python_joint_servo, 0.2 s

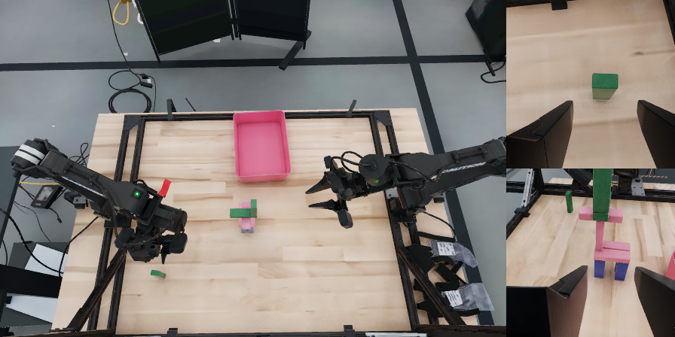R joints 7 54 41 -15 0 0, -39 -133 232, -10 88 -47, 99 11 0, 33. L joints -21 69 42 -53 33 71, -163 299 107, -56 6 -83, 11 99 0, 45. Camera -321 16 1036, 42 0 -91, -2 -100 -1
right.servo_j([0.118, 0.949, 0.721, -0.270, 0.004, 0.004])
right.gripper.move(0.033)
left.servo_j([-0.365, 1.203, 0.737, -0.925, 0.574, 1.246])
left.gripper.move(0.045)

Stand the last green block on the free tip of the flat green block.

right.gripper.move(0.032)
